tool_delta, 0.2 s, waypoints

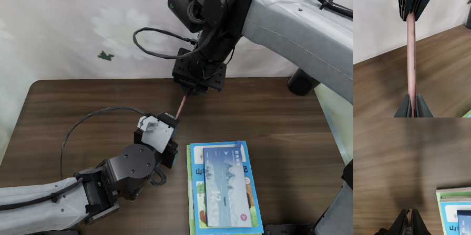R 31 382 263, -24 97 5, 95 24 -21, 6. L -4 444 203, 48 29 83, 86 1 -51, 6. Camera 565, 1 89 45, 100 -1 0

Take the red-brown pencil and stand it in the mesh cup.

R501501499500500500494 L500500500500500500553
